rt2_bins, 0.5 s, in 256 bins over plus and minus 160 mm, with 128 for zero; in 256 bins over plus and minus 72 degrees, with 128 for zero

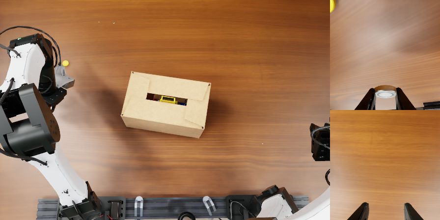R 199 -374 191, 77 2 -64, 1 -100 -1, 35. L 300 397 64, -37 22 -90, -49 -87 -2, 21. Camera 29 37 896, 30 -1 -95, -1 -100 0

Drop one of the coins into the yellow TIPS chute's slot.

0 128 128 128 128 128 128 157 114 44 174 148 85 115 210
